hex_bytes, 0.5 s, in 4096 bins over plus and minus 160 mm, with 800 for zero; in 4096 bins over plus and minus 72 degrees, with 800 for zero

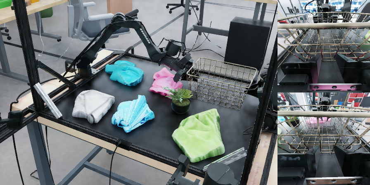R 511 695 1201, -82 37 43, 46 -1 89, 35. L 290 695 1319, 82 37 -44, -47 0 -88, 35. Camera 747, 0 51 86, 100 0 0

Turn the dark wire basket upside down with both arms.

8AA8037C3800800800FFF8A57FC7C4800800800FFF
